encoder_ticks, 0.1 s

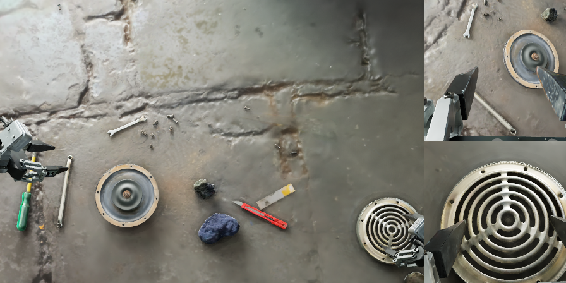R joints -76 35 2 67 19 10 -36, 284 -392 26, 34 46 -82, 81 -59 0, 86. L joints -1 -15 86 -82 -67 -1 37, 357 327 170, 21 -61 -76, -72 -63 30, 60. Camera 136 -5 1332, 24 2 -97, 8 -100 0
1185,2443,2076,2812,2261,2165,1634,86,2037,1880,3028,1113,1282,2040,2471,60

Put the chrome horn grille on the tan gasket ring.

1185,2443,2077,2812,2262,2165,1633,70,2037,1880,3028,1113,1282,2040,2471,60
